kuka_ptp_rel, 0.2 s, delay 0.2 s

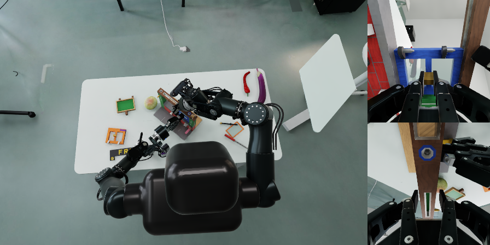R joints 108 -7 -21 73 -46 33 -14, 442 28 213, 35 37 -86, -71 70 1, 40. L joints -19 12 -36 -67 -120 12 31, 401 10 142, 61 -79 0, 0 -1 100, 17. Camera 9 17 1214, 31 -1 -95, -7 -100 -1

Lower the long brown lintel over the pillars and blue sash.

R: GRIP(41.0)
L: PTP_REL {A1 4.63, A2 -3.03, A3 0.02, A4 -3.89, A5 2.13, A6 -9.91, A7 -1.87}
L: GRIP(0.0)
